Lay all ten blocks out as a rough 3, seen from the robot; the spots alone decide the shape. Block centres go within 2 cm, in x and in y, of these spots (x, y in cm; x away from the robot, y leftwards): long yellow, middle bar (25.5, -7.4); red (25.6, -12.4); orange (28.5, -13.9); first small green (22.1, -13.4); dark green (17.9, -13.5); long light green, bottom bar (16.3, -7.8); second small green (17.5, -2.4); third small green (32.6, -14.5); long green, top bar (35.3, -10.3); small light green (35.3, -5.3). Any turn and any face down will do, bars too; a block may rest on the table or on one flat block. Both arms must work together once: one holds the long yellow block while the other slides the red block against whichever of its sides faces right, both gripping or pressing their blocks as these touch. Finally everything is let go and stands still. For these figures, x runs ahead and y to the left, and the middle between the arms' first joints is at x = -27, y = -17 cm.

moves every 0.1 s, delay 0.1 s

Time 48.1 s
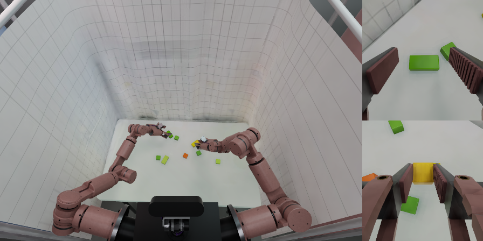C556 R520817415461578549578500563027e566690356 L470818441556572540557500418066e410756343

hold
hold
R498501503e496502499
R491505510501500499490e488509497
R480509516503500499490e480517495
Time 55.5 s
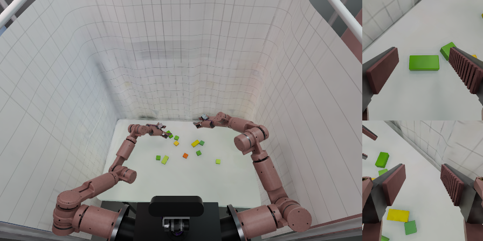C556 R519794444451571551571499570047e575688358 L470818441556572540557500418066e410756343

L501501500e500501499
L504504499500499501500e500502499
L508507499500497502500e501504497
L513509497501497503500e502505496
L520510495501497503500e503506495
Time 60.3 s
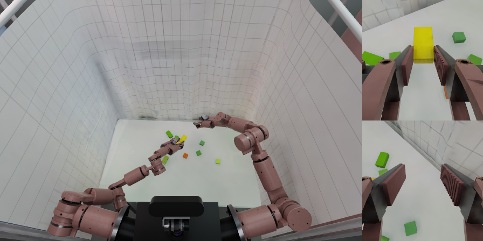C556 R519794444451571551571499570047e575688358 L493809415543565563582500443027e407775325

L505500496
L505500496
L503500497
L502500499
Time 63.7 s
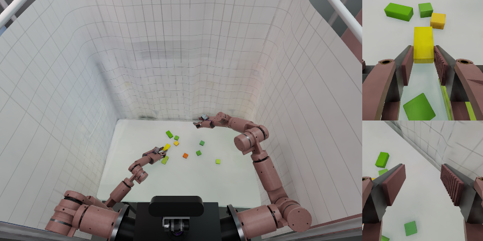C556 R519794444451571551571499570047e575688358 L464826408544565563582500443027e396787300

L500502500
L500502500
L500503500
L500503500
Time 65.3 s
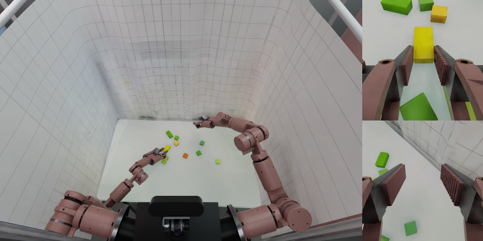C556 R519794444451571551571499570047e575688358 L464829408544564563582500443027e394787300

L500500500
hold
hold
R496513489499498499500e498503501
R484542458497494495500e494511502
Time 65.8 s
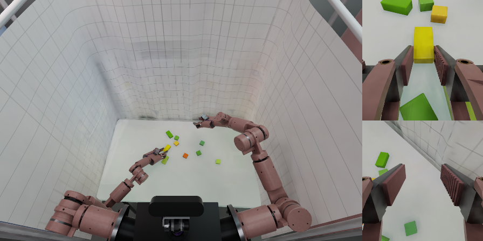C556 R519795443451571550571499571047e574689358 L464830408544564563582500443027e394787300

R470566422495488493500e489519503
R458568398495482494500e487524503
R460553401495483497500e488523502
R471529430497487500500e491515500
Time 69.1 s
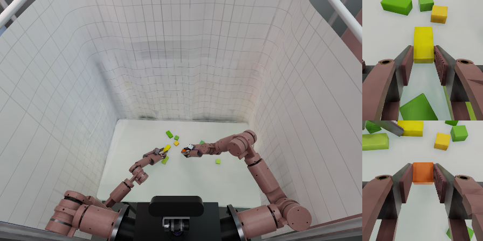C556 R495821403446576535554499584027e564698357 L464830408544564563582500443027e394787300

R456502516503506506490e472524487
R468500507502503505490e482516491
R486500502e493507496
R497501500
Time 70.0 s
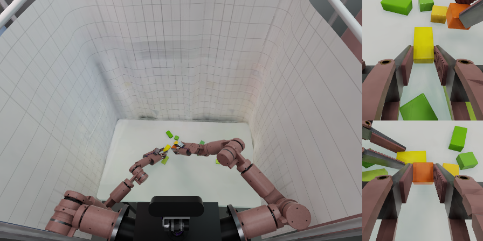C556 R480823410444571543560500580027e554708353 L464830408544564563582500443027e394787300

R500523500e499522499
R500513499e500511499
R500503499
hold
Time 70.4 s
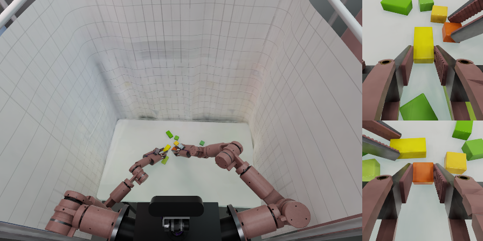C556 R480829409444571542561500580027e553714352 L464830408544564563582500443027e394787300

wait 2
R500501500
R500502500
R500503500
R500502500
R500502500
R500502500
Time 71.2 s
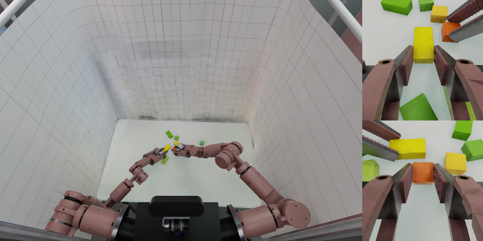C556 R480829410444571543561500579027e553714352 L464830408544564563582500443027e394787300

R500503500
R500500500
R500500500
hold
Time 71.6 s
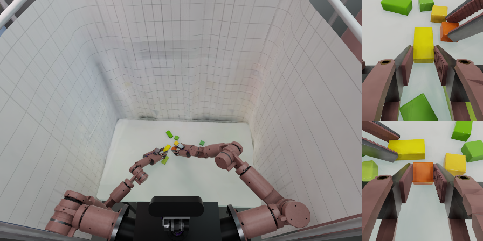C556 R480829410444571543561500579027e553715352 L464830408544564563582500443027e394787300

hold
R499501501
R497500502
R496500502
R497500502
R498501501
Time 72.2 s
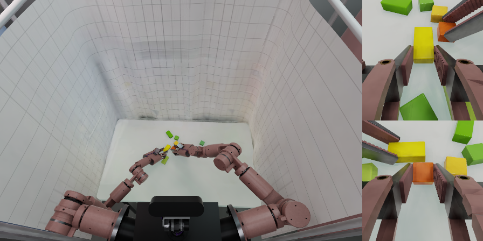C556 R478829411444571543560499580027e552715351 L464830408544564563582500443027e394787300

R498501501
R497500501
R498500501
R498501501
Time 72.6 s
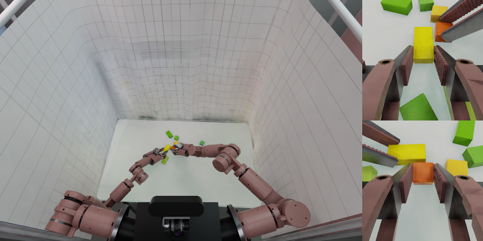C556 R477829412444571543560499580027e551716350 L464830408544564563582500443027e394787300

R498501501
R498500501
R498500501
R498500501
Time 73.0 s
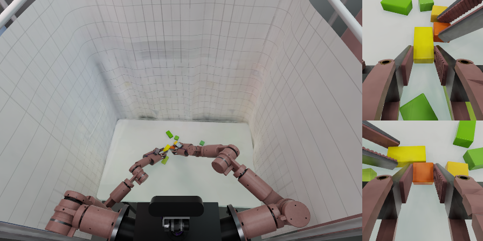C556 R476829412444571543560499580027e550716349 L464830408544564563582500443027e394787300

R498501501
R498501501
R498500501
hold
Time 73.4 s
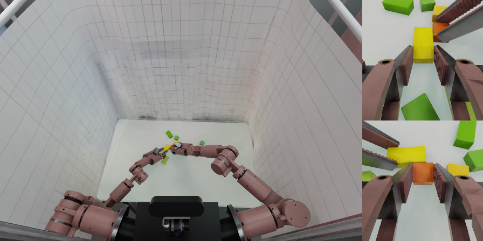C556 R476829413444571543560500580027e549717348 L464830408544564563582500443027e394787300

hold
hold
hold
hold
R500500500500499500514 L500500500500500500517
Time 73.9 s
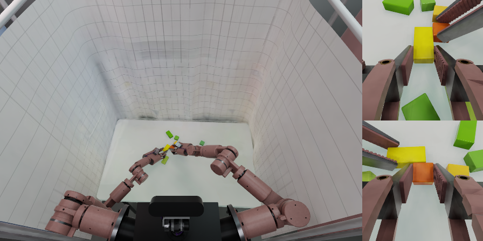C556 R476829413444571543560499580027e548717348 L464830408544564563582500443027e394787300

R500501500500499500514 L500500500500500500517
R500501500500500500511 L500500500500500500513
hold
R500479500 L500484500
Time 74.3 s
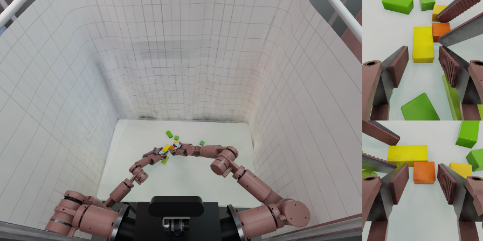C556 R476830412444571542560500580039e549714348 L464830408544564563582500443042e394787300

R500459500 L500469500
R499450503 L490465484
R499452502 L478467467
R499471502 L484484477
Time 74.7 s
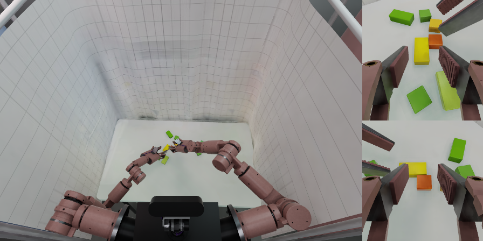C556 R476812412444571542559499581039e549703348 L459817401544565562582500443042e394787299

R499491501 L496497494
hold
hold
hold
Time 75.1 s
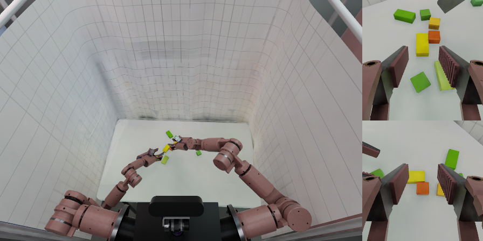C556 R476810413444571542559499581039e550698348 L458816399544565563582500443042e392788295

R508503503499500499500e504501503
R529510511498500496500e511501508
R554517519497501493500e519501513
R572522521496501492500e526502516
R582523517494500492500e530504517
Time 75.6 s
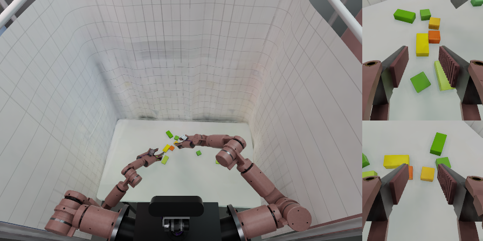C556 R491815417449576539559498581039e554698351 L458816399544565563582500443042e392788295

R583521514494501494500e531504515
R575517510495500495500e529505513
R559512504496500497500e524504510
R537507502e515502506
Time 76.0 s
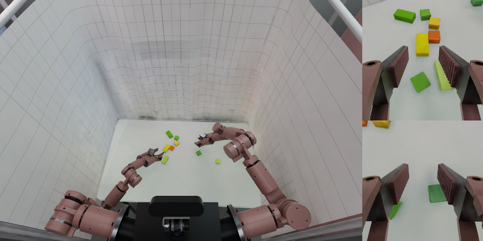C556 R526824422456584532557499582039e566700357 L458816399544565563582500443042e392788295

R515503501e506501502
R503501501
hold
hold
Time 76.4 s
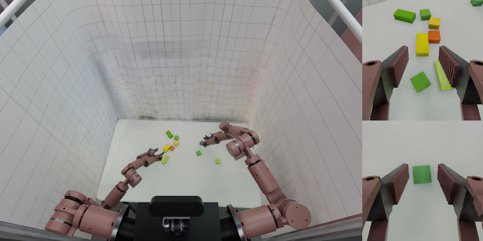C556 R530825422457584532558499582039e569700358 L458816399544565563582500443042e392788295

hold
R500500499499500500511
R500499499499499500511
R500499500500499500507
hold
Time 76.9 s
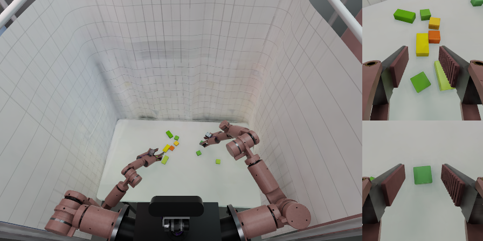C556 R530824422456584531558500582049e569701359 L458816399544565563582500443042e392788295

hold
hold
R500506500e500506501
R500517500e502515502
R500519499e502517503
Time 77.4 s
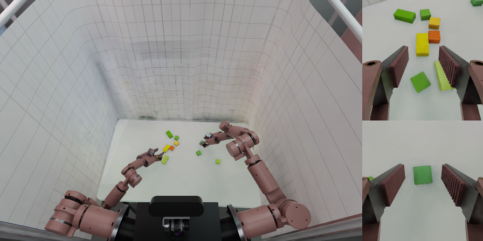C556 R530827422456584531558500582049e569702359 L458816399544565563582500443042e392788295

R500510499e501509501
R500503499
hold
hold
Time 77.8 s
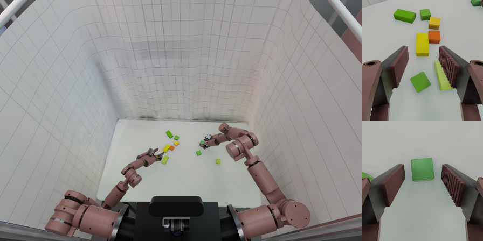C556 R530831422456585531558500582049e570706359 L458816399544565563582500443042e392788295

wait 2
R500500500500500500467
R500499500500500500467
R500499500500500500478
R500500500500500500491
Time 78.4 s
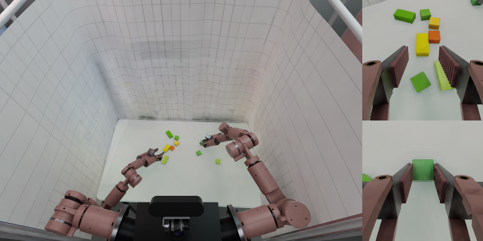C556 R530830422456584531558500582027e570705359 L458816399544565563582500443042e392788295

R500500500500500500491
R500500500500500500491
R500486500
R500473500
R481467492504500505490
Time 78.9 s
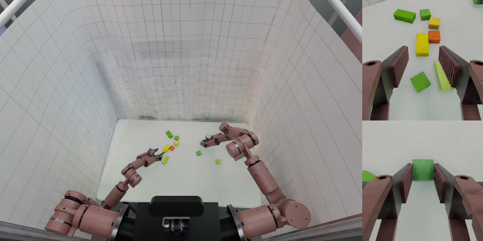C556 R530825422456585531557500582027e572701359 L458816399544565563582500443042e392788295

R464467481507500510490
R475480486504501507490
R492492497
hold
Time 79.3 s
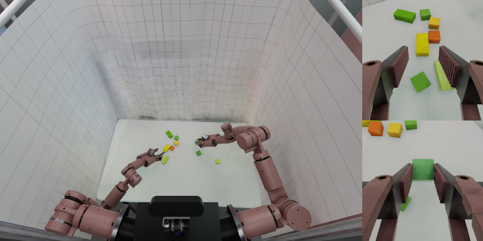C556 R521816417450578537558499582027e578693360 L458816399544565563582500443042e392788295

hold
hold
R487503497e489503498
R455510486500499499490e468510493
R421518468e447518486
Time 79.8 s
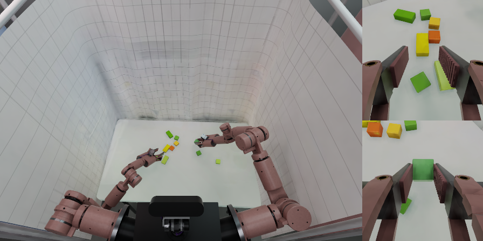C556 R513818415451579537559499581027e572696358 L458816399544565563582500443042e392788295

R405523448e439525479
R416524439e447525476
R444519452499501501490e465519482
R475508475e485508492
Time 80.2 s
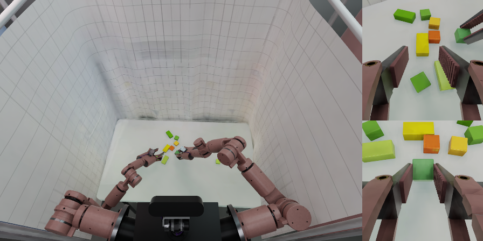C556 R483826397450579536558499581027e554703352 L458816399544565563582500443042e392788295

R496501496
hold
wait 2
R500502501e499502499
R501508501e500507500
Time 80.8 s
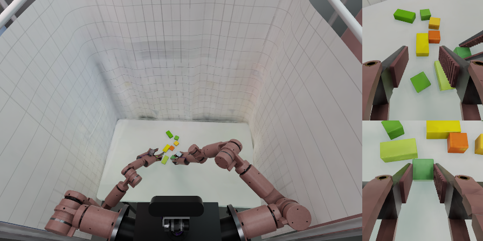C556 R480828393449578536558500581027e551705350 L458816399544565563582500443042e392788295

R501509501e501509501
R501505500e501505501
hold
hold
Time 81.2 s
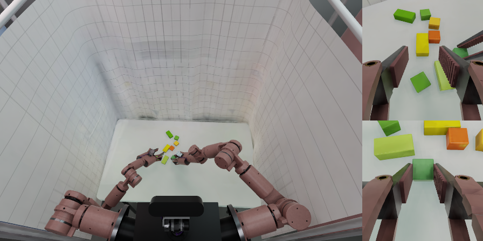C556 R480830393449578536558500581027e551707351 L458816399544565563582500443042e392788295

hold
hold
R500500500500500500522
R500500500500500500522
R500500500500500500517
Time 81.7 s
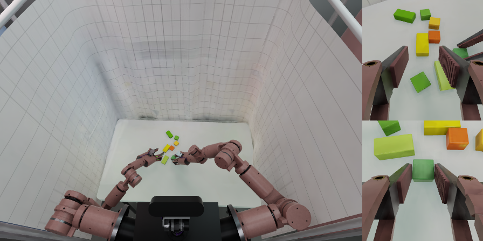C556 R480830393449578536558500581045e551706350 L458816399544565563582500443042e392788295

hold
R500475500
R500450500
R498464503
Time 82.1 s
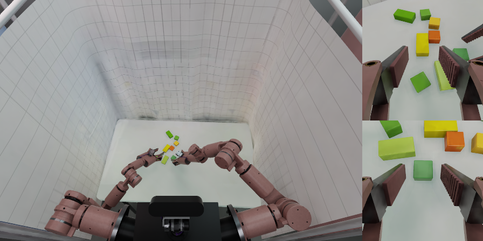C556 R480824393450579536558500582047e550702350 L458816399544565563582500443042e392788295

R499490502
hold
hold
hold
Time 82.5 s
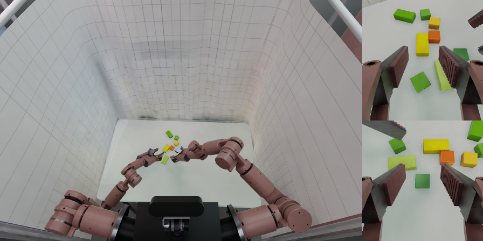C556 R479817394449578536558499582047e550694348 L458816399544565563582500443042e392788295

R510502502498504500500e501498500
R536507507494515498500e507494503
R568512511490528496500e514489507
R594514509487540496500e519485508
R611514498486545495500e522483509
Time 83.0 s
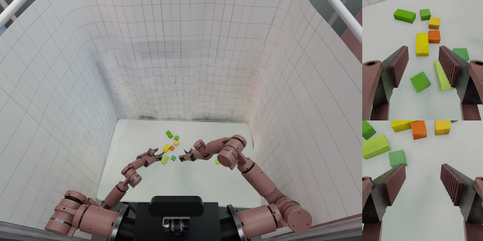C556 R506823396468586540585507553047e554691349 L458816399544565563582500443042e392788295

R615511486486546494500e524483508
R606506476488543493500e523485507
R584502472491535494500e518488505
R550500480495521496500e511493503
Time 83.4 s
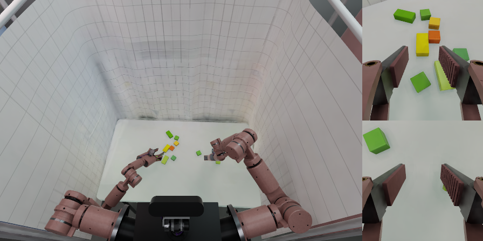C556 R550826388501594534600502492047e562685352 L458816399544565563582500443042e392788295

R519499492498508498500e504498501
R503500498
hold
hold
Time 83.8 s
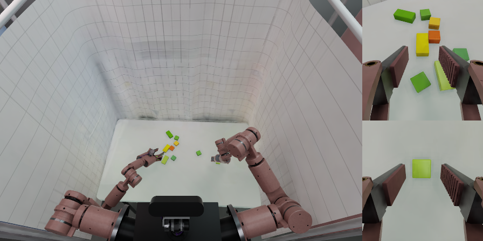C556 R555826386505595532599500484047e564684353 L458816399544565563582500443042e392788295

hold
R499505501e496505500
R499516501e492515501
R500519500500501500500e492518502
R500510499e496510501
